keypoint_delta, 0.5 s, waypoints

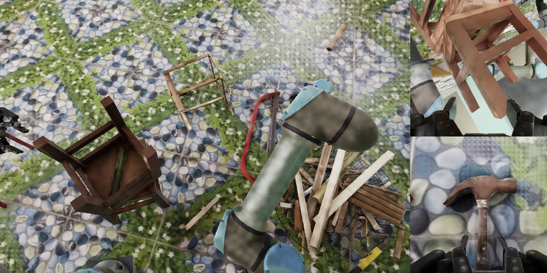R 486 1170 676, 6 96 26, 97 0 -24, 41. L -565 739 311, 89 21 -40, 44 -53 72, 68. Camera 1187, 0 91 40, 100 0 0

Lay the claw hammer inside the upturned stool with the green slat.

R498500500536501493469500509 L500500500498502497502497503
